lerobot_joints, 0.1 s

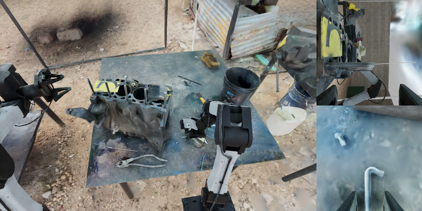R joints -15 114 70 -55 -33 -108, 326 -304 14, 2 55 -83, 100 -1 1, 28. L joints 11 111 89 20 86 -89, 474 231 323, 26 -96 0, 1 0 100, 65. Camera -90 -86 799, 63 -9 -77, -14 -99 0
{"right_j1.pos": -15.0, "right_j2.pos": 114.2, "right_j3.pos": 70.3, "right_j4.pos": -54.9, "right_j5.pos": -32.8, "right_j6.pos": -107.7, "right_grip.pos": 29, "left_j1.pos": 10.6, "left_j2.pos": 110.8, "left_j3.pos": 89.0, "left_j4.pos": 20.4, "left_j5.pos": 85.5, "left_j6.pos": -89.0, "left_grip.pos": 66}

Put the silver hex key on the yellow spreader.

{"right_j1.pos": -14.4, "right_j2.pos": 114.3, "right_j3.pos": 69.8, "right_j4.pos": -54.6, "right_j5.pos": -32.5, "right_j6.pos": -106.4, "right_grip.pos": 23, "left_j1.pos": 10.6, "left_j2.pos": 110.8, "left_j3.pos": 89.0, "left_j4.pos": 20.4, "left_j5.pos": 85.5, "left_j6.pos": -89.0, "left_grip.pos": 66}
